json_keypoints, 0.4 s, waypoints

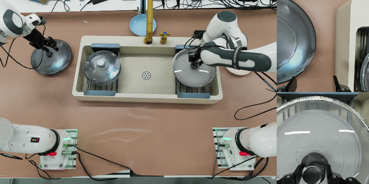R 423 -294 185, -2 1 -100, -4 -100 -1, 46. L 517 556 195, -2 -25 -97, -4 -97 25, 64. Camera -38 30 1035, 32 1 -95, 0 -100 -2
{"right": {"points": [425.2, -295.4, 304.7, 424.4, -261.4, 184.9, 421.6, -327.4, 184.5]}, "left": {"points": [520.3, 585.7, 311.1, 515.6, 514.7, 205.6, 519.2, 596.4, 184.3]}}

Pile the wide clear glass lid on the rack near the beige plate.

{"right": {"points": [424.8, -293.8, 304.6, 423.2, -280.1, 184.8, 422.2, -305.6, 184.6]}, "left": {"points": [552.5, 644.6, 284.0, 549.5, 596.4, 166.4, 553.2, 680.5, 162.0]}}
